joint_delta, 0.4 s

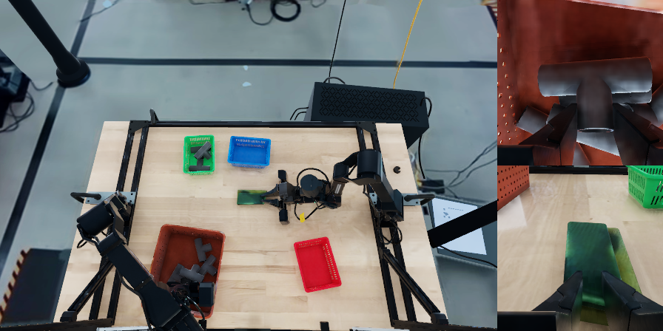R joints -11 125 27 81 -10 -3, 52 -38 26, 1 96 -28, 100 -1 1, 13. L joints -49 120 91 -69 -12 40, -246 196 59, 25 -7 -97, 0 100 -7, 23. Camera -297 13 1031, 43 0 -90, 1 -100 0

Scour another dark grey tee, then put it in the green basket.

R501489502467503501499 L573380522430506469477
